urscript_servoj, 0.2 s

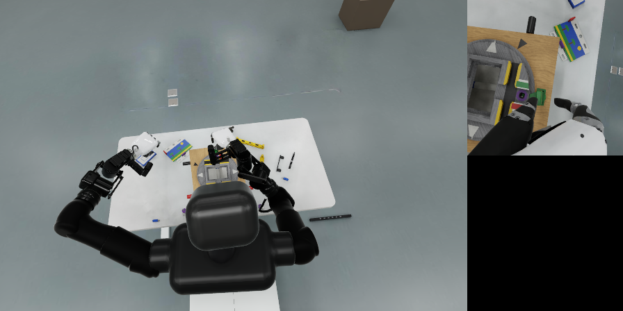R joints 51 11 65 92 -120 53 -44, 483 24 207, 17 44 -88, 93 21 29, 22, tips -3 144 197, -3 170 212, -19 118 166, -41 123 160, -62 131 156. L joints -101 64 31 -81 100 12 -16, 501 300 179, 32 -11 -94, 68 -67 31, 26, tips 13 120 201, 14 166 216, 27 115 170, 49 119 164, 70 124 158. Camera -108 -35 1151, 49 -3 -87, -8 -100 -1
servoj([0.8909, 0.1868, 1.1297, 1.6073, -2.0890, 0.9322, -0.7725]) # right
rq_move(193) # right
set_thumb([-0.003, 0.144, 0.197]) # right
set_index([-0.003, 0.170, 0.212]) # right
set_middle([-0.019, 0.118, 0.166]) # right
set_ring([-0.041, 0.123, 0.160]) # right
set_little([-0.062, 0.131, 0.156]) # right
servoj([-1.7554, 1.1131, 0.5394, -1.4089, 1.7521, 0.2114, -0.2873]) # left
rq_move(187) # left
set_thumb([0.013, 0.120, 0.201]) # left
set_index([0.014, 0.166, 0.216]) # left
set_middle([0.027, 0.115, 0.170]) # left
set_ring([0.049, 0.119, 0.164]) # left
set_little([0.070, 0.124, 0.158]) # left

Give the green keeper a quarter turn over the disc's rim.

servoj([0.9640, 0.1899, 1.2034, 1.6051, -2.0470, 1.0089, -0.7752]) # right
rq_move(178) # right
set_thumb([-0.003, 0.145, 0.197]) # right
rq_move(175) # left
